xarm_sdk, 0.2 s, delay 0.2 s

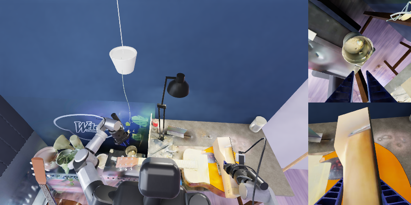R 279 -465 216, 79 -2 -61, -5 -100 -3, 54. L 458 218 21, 2 -27 -96, 58 -78 23, 24. Camera -128 0 1157, 68 2 -73, 5 -100 3
right.set_servo_cartesian([278.8, -465.2, 216.3, -177.3, -52.5, -4.8])
right.set_gripper_position(442)
left.set_servo_cartesian([457.9, 217.8, 20.6, 166.5, 7.9, 34.9])
left.set_gripper_position(197)

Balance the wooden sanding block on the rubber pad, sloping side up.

right.set_servo_cartesian([279.3, -465.7, 210.6, -177.1, -52.4, -5.0])
right.set_gripper_position(101)
left.set_servo_cartesian([458.0, 217.9, 20.5, 166.5, 7.9, 34.9])
left.set_gripper_position(190)
